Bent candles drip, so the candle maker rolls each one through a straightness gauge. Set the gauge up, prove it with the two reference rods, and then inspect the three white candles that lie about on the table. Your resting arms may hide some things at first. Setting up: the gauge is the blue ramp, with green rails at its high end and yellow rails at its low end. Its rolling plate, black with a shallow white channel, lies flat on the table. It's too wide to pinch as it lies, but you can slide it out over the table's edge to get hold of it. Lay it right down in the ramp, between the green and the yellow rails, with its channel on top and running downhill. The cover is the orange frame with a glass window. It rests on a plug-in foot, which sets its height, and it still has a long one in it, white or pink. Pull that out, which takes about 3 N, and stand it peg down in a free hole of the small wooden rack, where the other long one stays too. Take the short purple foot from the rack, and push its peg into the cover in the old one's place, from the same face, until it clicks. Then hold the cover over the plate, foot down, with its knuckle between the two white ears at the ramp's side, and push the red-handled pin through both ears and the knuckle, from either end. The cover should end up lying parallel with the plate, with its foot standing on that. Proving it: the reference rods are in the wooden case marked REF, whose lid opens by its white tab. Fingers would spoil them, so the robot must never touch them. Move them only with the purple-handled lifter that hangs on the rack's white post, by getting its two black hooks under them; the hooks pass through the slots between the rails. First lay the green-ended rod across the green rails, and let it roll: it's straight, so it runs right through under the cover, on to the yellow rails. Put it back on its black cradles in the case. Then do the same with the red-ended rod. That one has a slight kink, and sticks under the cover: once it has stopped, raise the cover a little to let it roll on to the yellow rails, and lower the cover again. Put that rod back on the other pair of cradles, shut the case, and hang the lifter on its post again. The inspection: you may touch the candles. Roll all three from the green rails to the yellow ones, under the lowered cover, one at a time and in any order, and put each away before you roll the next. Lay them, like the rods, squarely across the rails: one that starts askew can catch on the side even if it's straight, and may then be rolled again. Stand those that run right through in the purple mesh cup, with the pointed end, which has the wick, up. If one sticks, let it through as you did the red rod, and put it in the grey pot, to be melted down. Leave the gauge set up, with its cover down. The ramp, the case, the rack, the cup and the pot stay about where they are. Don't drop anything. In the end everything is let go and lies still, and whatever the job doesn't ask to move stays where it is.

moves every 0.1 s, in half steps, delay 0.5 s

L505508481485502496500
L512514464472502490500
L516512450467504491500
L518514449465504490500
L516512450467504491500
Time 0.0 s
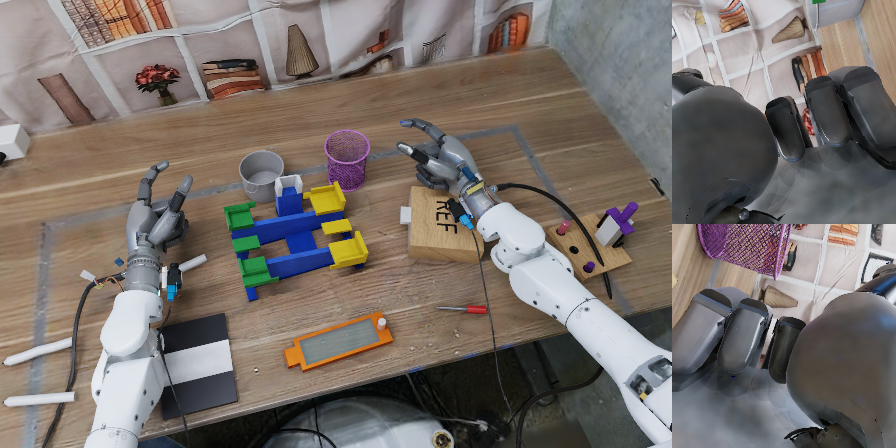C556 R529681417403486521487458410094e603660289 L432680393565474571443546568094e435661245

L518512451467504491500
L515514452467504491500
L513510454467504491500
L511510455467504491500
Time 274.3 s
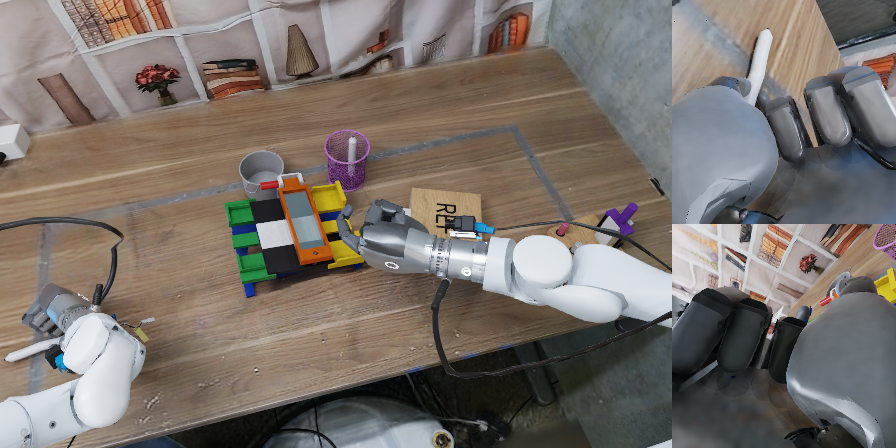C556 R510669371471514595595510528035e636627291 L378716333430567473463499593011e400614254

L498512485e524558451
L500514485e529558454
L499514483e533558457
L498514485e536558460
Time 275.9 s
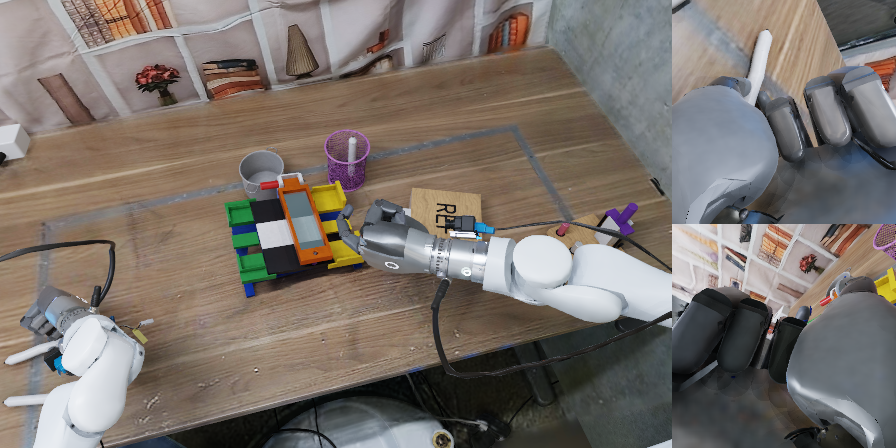C556 R510669371471514595595510528035e636627291 L377717331431567472462499593011e419651226

R522500510485514508500 L501434511
R521500508485514508500 L517446521503514503492
R524502509480516511500e505508481 L536454535503524503492
R521500508483514510500e504512478 L536460533503524503492
R523502508483516510500 L538464536503524505492
R526502511481518509500 L543462539503528505492
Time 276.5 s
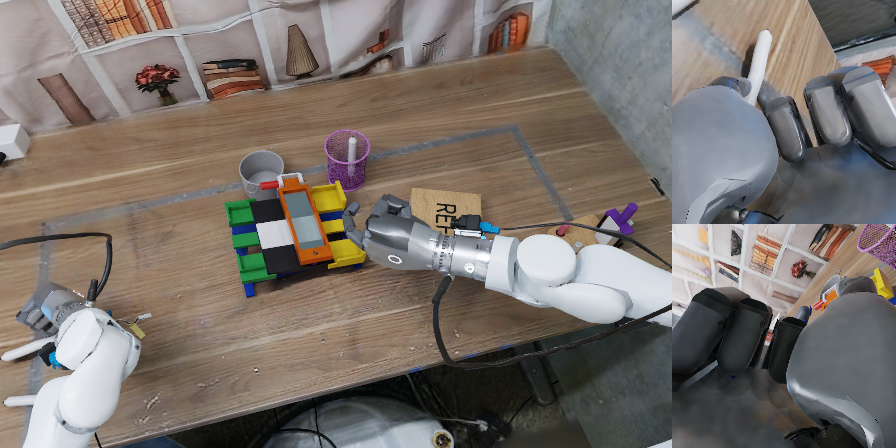C556 R513670372477521595597516520035e637626290 L378710331431567472463500593011e417649225

R522500510483514508500 L540466536503524503492
R511496505495506505500e500516484 L537464537505524504492
Re497524481 L542462541505528504492
L538466536503524503492
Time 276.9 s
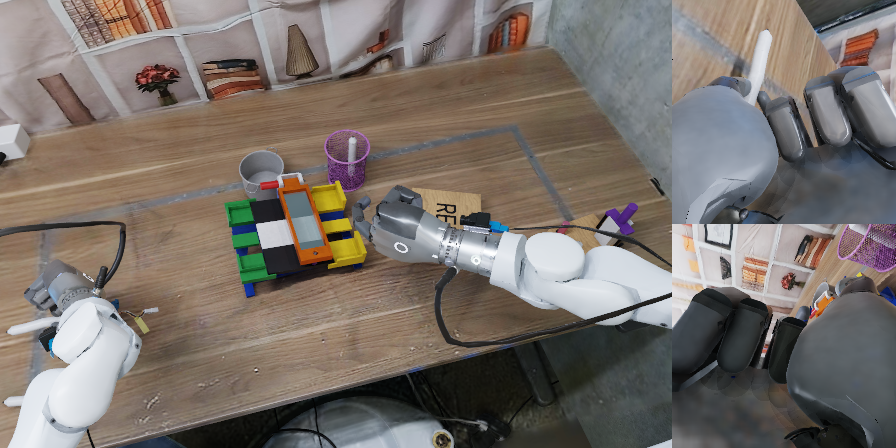C556 R518671374485533593597525506035e638627288 L384702337427566484477498597011e414645224

L538466536503524505492
L547464540503528505492
Re495518488 L541468532503524503492
Re494522486 L541470532503524503492
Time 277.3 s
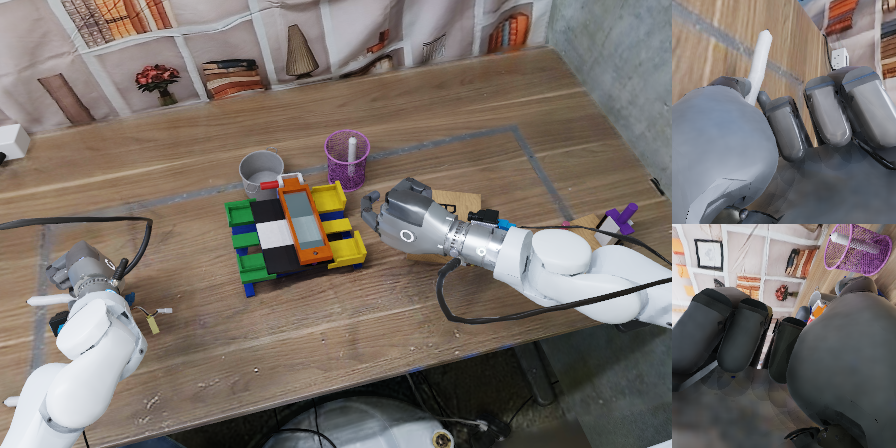C556 R521670376491540591596529497035e638627286 L393696345424565500495495600011e411642225

L548470534503528505492
L540472528501522504492
L540474526501524504492
L553472532501530504492
